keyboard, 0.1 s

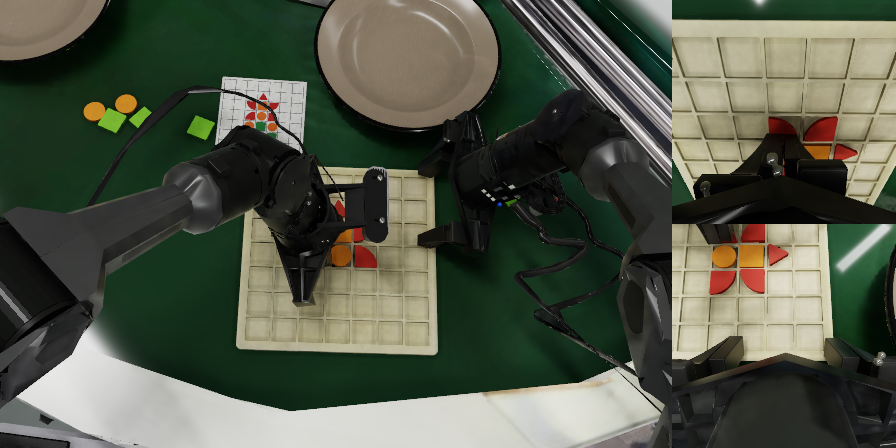R 153 844 359, -51 86 1, 3 0 100, 76. L 27 843 298, 27 96 -1, 2 1 100, 0. Camera 865, 5 93 36, 100 -5 0

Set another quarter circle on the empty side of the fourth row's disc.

R> x1 L> a3 r1 w1 q1
